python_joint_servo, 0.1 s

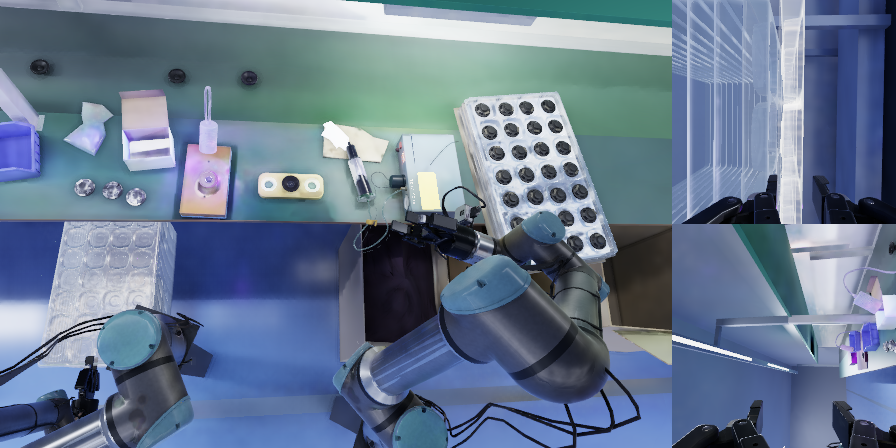R joints 60 -69 109 -18 -38 74, 400 -137 293, -10 97 23, -5 22 -97, 60. L joints 224 11 89 -108 -156 -98, -97 566 -406, 94 34 -6, 5 2 100, 32. Camera -2 20 1180, 36 -3 -93, 30 -94 14
right.servo_j([1.048, -1.213, 1.904, -0.314, -0.655, 1.296])
right.gripper.move(0.060)
left.servo_j([3.903, 0.197, 1.550, -1.888, -2.724, -1.702])
left.gripper.move(0.032)

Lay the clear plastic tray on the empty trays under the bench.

left.servo_j([4.030, 0.116, 1.534, -1.793, -2.596, -1.695])
left.gripper.move(0.060)
